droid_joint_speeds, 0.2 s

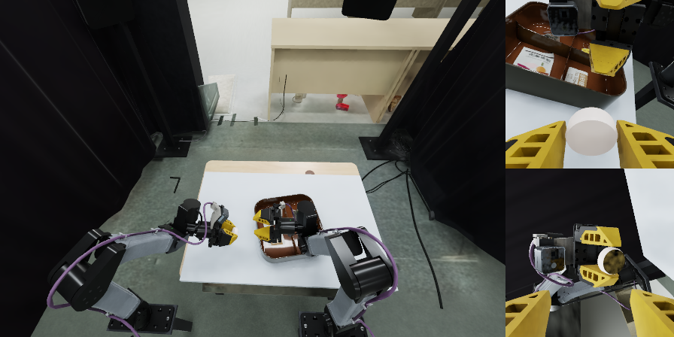R joints 17 102 32 55 -70 97, 278 -59 151, 3 100 -9, -36 -7 -93, 59. L joints -28 94 36 23 52 2, 260 24 122, 8 -93 -35, -88 -22 41, 35. Camera -46 -70 870, 63 4 -78, 4 -100 -2

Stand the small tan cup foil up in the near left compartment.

[0.00, -0.03, 0.01, 0.22, 0.00, -0.03, 0.37, -0.02, 0.67, -0.18, 2.02, 0.15, -1.06, 0.66]
